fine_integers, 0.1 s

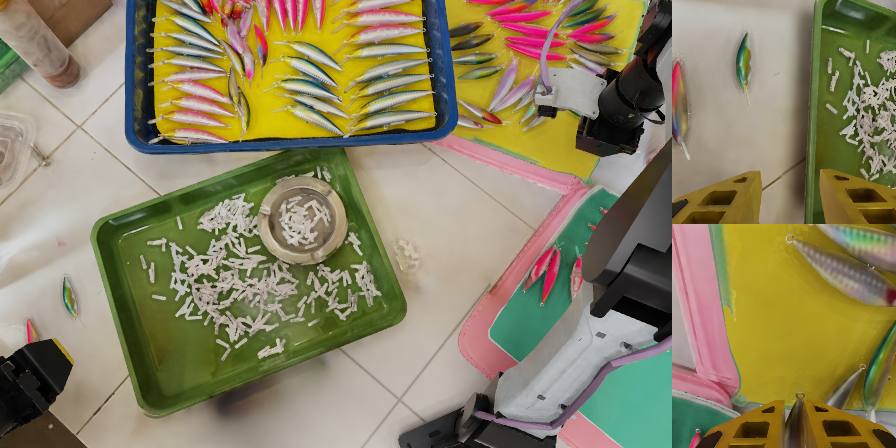R 282 -439 42, -2 3 -100, 73 -68 -3, 9. L 274 275 106, 41 -38 -83, 4 -90 43, 30. Camera 144 -16 768, 21 -9 -97, -39 -92 0
28159,-43865,4190,-28511,-12353,46,873,27381,27493,10643,26470,1789,5616,3022

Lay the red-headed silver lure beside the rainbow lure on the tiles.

27698,-38816,10570,-28750,-9256,-679,0,26446,18645,14792,24111,2271,5940,2926
